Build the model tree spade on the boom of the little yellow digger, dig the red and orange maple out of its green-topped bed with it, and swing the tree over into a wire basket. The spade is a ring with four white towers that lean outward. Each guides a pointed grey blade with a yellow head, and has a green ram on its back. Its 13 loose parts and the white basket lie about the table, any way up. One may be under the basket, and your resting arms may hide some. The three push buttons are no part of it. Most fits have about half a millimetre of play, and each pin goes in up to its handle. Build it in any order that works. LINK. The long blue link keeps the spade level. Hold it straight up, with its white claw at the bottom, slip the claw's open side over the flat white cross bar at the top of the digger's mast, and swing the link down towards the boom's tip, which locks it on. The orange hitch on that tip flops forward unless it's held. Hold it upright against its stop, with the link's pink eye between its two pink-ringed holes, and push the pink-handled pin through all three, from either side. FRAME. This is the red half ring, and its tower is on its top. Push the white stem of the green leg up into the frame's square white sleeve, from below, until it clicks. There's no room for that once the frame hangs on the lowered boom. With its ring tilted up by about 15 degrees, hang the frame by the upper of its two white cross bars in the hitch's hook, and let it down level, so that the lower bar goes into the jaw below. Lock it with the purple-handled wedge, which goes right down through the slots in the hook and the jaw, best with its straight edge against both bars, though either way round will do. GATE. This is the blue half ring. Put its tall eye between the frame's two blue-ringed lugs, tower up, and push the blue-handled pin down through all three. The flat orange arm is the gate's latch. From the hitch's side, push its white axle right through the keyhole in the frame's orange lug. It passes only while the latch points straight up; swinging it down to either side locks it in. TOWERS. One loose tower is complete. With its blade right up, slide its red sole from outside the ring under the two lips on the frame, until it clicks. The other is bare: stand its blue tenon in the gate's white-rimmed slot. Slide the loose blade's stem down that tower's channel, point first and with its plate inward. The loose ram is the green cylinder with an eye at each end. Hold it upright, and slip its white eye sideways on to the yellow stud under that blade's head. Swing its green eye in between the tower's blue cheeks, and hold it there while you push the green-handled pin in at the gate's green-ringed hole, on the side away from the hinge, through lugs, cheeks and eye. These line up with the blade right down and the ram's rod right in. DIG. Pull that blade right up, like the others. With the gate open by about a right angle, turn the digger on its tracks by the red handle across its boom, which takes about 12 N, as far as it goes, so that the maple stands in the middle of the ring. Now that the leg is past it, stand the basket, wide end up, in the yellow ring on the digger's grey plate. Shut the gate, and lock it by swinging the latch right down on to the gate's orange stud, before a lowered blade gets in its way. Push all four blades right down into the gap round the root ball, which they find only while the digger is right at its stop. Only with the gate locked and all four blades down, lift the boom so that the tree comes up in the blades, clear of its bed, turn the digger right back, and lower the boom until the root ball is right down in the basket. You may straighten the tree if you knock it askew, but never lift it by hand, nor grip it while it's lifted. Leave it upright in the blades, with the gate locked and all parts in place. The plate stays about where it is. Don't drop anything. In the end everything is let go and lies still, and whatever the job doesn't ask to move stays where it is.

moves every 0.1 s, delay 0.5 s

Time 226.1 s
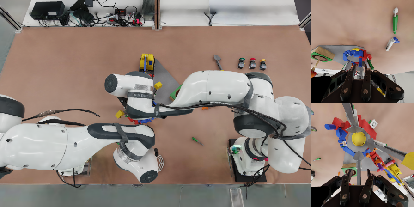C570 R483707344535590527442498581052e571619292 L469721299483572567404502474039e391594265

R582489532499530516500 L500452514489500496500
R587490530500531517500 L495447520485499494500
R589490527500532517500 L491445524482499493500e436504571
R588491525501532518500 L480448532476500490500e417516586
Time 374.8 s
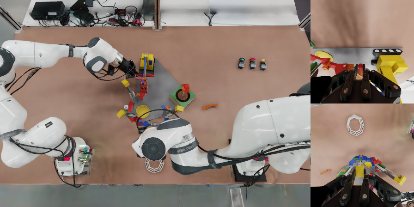C570 R488703290501594535401495516027e599596272 L464737387551586496509500600016e334637339

R475508493501528497490 L497508499500500503490
R475508494501526497490 L497508499500500503490
R479508496502521497490 L497508499500500503490
R482509497502518497490 L497508499500500503490
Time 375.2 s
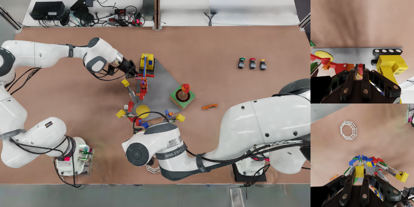C570 R483703286509594534408494538027e590600274 L464737387552585495509500600016e334637339

R485509498502517497490 L497508499500500503490
R486509498502517497490 L497508499500500503490
R488508499502516497490 L497508499500500503490
R488509499502515497490 L497508499500500503490
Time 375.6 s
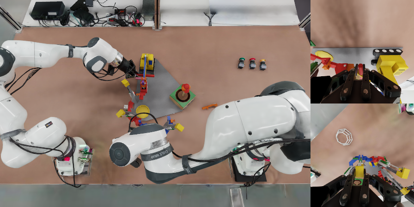C570 R478702284516594531418495558027e582605275 L464737387552585495509500600016e334637339

R488509499502516497490 L497508499500500503490
R491509499502513497490 L497508499500500503490
R493510500502509497490 L497508499500500503490
R496510500502507497490 L497508499500500503490
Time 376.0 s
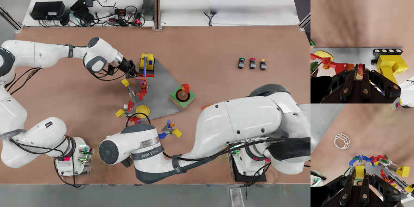C570 R474702283520594528426496567027e576609276 L464737387552585495509500600016e334637339

R498510500503506497490 L497508499500500503490
R499509500503505497490 L497508499500500503490
R500509500503505497490 L497508499500500503490
R499508501502504497490 L497508499500500503490
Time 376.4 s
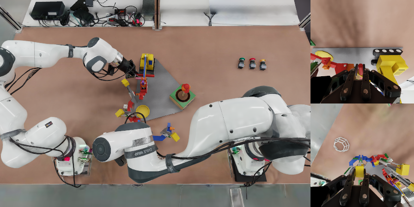C570 R472702283522594526432496573027e573612276 L464737387552585495509500600016e334637339

R497506502502503498490 L497508499500500503490
R498503504 L497508499500500503490
R500501504 L497508499500500503490
R501500504 L497508499500500503490
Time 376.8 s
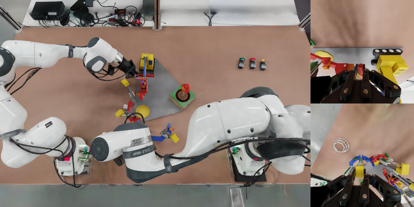C570 R472703283524594526434496575027e572613276 L464737387552585495509500600016e334637339

R502500504 L497508499500500503490
R502500504 L497508499500500503490
R501500503 L497508499500500503490
R501500503 L497508499500500503490
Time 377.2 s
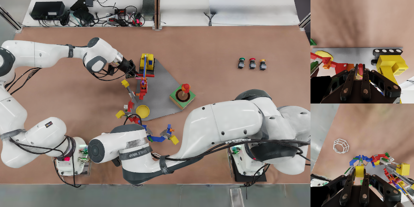C570 R471705282526593526436497577027e569616275 L464737387552585495509500600016e334637339

R501500503 L497508499500500503490
R501500503 L497508499500500503490
R501500503 L497508499500500503490
R502501502 L497508499500500503490
R502500502 L497508499500500503490
R501500501 L497508499500500503490
L497508499500500503490
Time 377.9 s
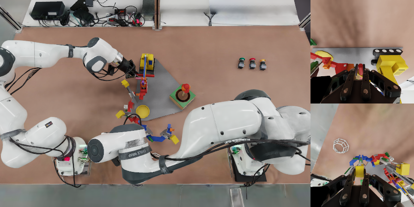C570 R471705283527593526436497577027e569616275 L464737387552585495509500600016e334637339

L497508499500500503490
L497508499500500503490
R501499501500500501514 L497508499500500503490
R501499501500500501511 L497508499500500503490
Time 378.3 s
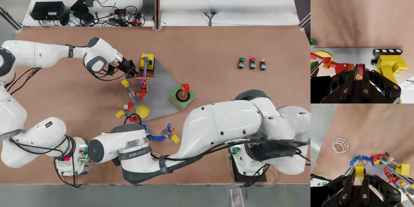C570 R471705283527593527436496577027e569616275 L464737387552585495509500600016e334637339

R500499501500500501511 L497508499500500503490
R500500500499500501506 L497508499500500503490
R500502499 L497508499500500503490
R500503499 L497508499500500503490
R500504498 L497508499500500503490
R500503498 L497508499500500503490
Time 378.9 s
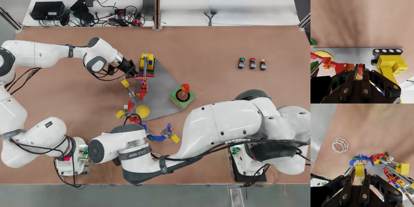C570 R472704283527592528436496576038e569616275 L464737387552585495509500600016e334637339

R500501497 L497508499500500503490
R500500497 L497508499500500503490
R500500497 L497508499500500503490
R500500497 L497508499500500503490
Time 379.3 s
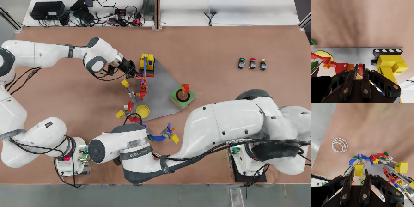C570 R472704284526593528436495576038e570615275 L464737387552585495509500600016e334637339

R500500497 L497508499500500503490
R500500498 L497508499500500503490
L497508499500500503490
L497508499500500503490
L497508499500500503490
L497508499500500503490
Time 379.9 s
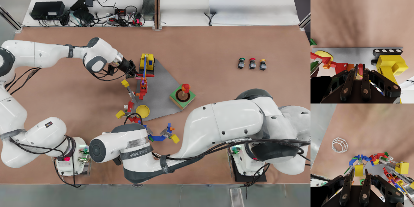C570 R472705284526593527436496576038e570615275 L464737387552585495509500600016e334637339

L497508499500500503490
R497492497 L497508499500500503490
R495484495 L497508499500500503490
R493473492 L497508499500500503490
R492466490 L497508499500500503490
R498457487501508498488 L497508499500500503490
R503451484502514497488 L497508499500500503490
R513454488503524497488 L497508499500500503490
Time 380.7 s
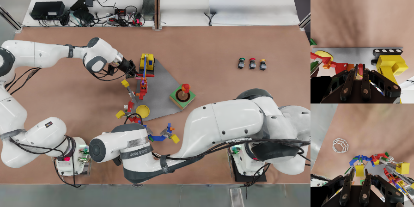C570 R471704283525593526436496577038e570615275 L464737387552585495509500600016e334637339

R519459494504530497500 L497508499500500503490
R532472508506538497500 L497508499500500503490
R544480519507543496500 L497508499500500503490
R557489531508547495500 L497508499500500503490
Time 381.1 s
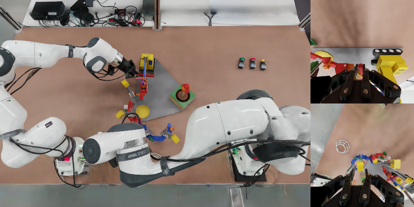C570 R471692280526593524440496580026e570615274 L464737387552585495509500600016e334637339

R568495538508549495500 L497508499500500503490
R579502544509549494500 L497508499500500503490
R586507546510550493500 L497508499500500503490
R587514546510549493500 L497508499500500503490
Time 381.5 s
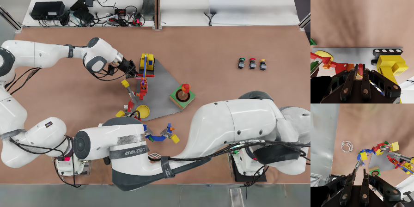C570 R478682279535592517471494595025e572613274 L464737387552585495509500600016e334637339

R586519544510549493500 L497508499500500503490
R584524543510548493500 L497508499500500503490
R582526542510548492500 L497508499500500503490
R579528541510547492500 L497508499500500503490
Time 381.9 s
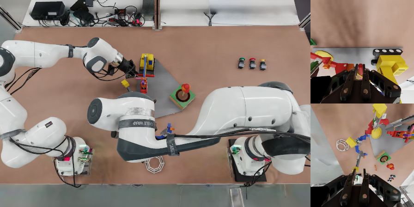C570 R496680291546589502520488597025e581606278 L464737387552585495509500600016e334637339

R577530540510547491500 L497508499500500503490
R574532539510547491500 L497508499500500503490
R573533539509547490500 L497508499500500503490
R570535539509548489500 L497508499500500503490
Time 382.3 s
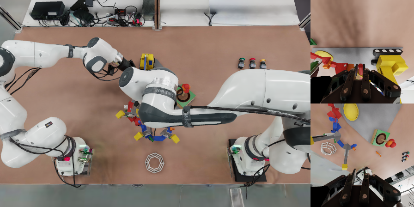C570 R520686306550585486562476575025e594599281 L464737387552585495509500600016e334637339

R568536539509548488500 L497508499500500503490
R565539538508548487500 L497508499500500503490
R562541537508548487500 L497508499500500503490
R557544535507548485500 L497508499500500503490
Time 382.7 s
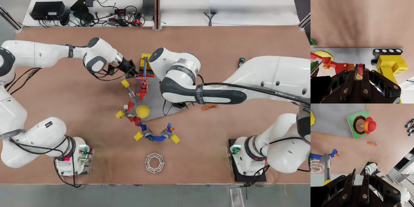C570 R543695319548582470586463535025e603595283 L464737387552585495509500600016e334637339

R553548535506548484500 L497508499500500503490
R546553533505548483500 L497508499500500503490
R541558533504548482500 L497508499500500503490
R532562529502546481500 L497508499500500503490
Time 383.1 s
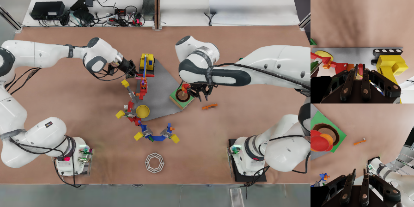C570 R564707332539580454586451488025e608595288 L464737387552585495509500600016e334637339

R525564525501543481500 L497508499500500503490
R512562519500537483500e478529545 L497508499500500503490
R503559515500531484500e478530541 L497508499500500503490
R496547512500523488500 L497508499500500503490
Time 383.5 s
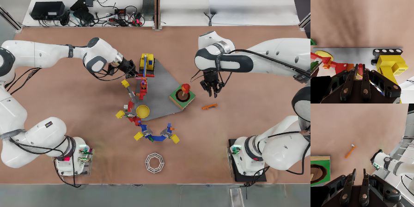C570 R580720341523578442562442447025e609597295 L464737387552585495509500600016e334637339

R492536511500517490500 L497508499500500503490
R493521510500510493500 L497508499500500503490
R495511509500505495500 L497508499500500503490
R496504509500502497500 L497508499500500503490
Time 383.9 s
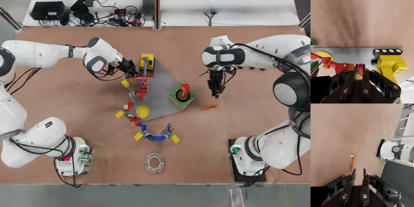C570 R587738345509576436525436428025e605603306 L464737387552585495509500600016e334637339

R497502508 L497508499500500503490
R498502507 L497508499500500503490
R499503506 L497508499500500503490
R499503505 L497508499500500503490
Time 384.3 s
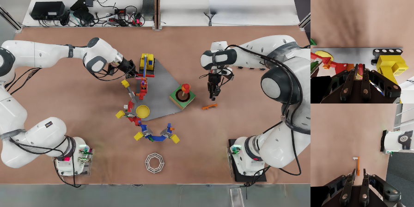C570 R586746346505575434510434426025e603607311 L464737387552585495509500600016e334637339

R500503503 L497508499500500503490
R501502501 L497508499500500503490
L497508499500500503490
R501499499 L497508499500500503490
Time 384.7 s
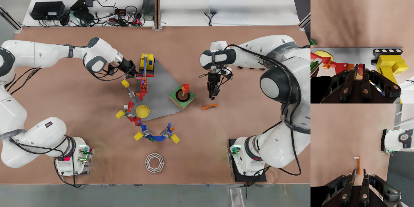C570 R585746347505576435509435425025e602608312 L464737387552585495509500600016e334637339

R500497499 L497508499500500503490
R500497499 L497508499500500503490
R501498499 L497508499500500503490
R501498499 L497508499500500503490
